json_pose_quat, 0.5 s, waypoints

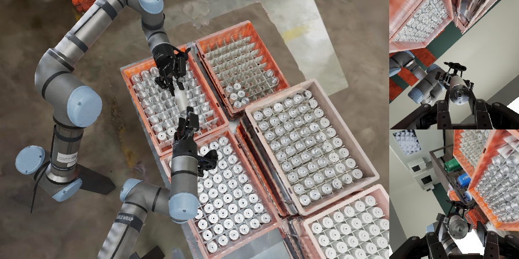R 545 -14 445, 61 74 -28, -50 8 -86, 62. L 579 74 441, -33 -94 7, 72 -20 66, 35. Camera 370 -273 1265, 19 24 -95, 78 -63 0
{"right": {"position": [0.545, -0.014, 0.445], "rotation": [0.595, -0.674, 0.432, -0.068], "gripper": 0.062}, "left": {"position": [0.579, 0.074, 0.441], "rotation": [0.606, 0.661, 0.175, -0.406], "gripper": 0.035}}

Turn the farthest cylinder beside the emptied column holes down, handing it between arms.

{"right": {"position": [0.547, -0.012, 0.445], "rotation": [0.595, -0.674, 0.433, -0.069], "gripper": 0.022}, "left": {"position": [0.579, 0.073, 0.441], "rotation": [0.607, 0.660, 0.177, -0.407], "gripper": 0.001}}
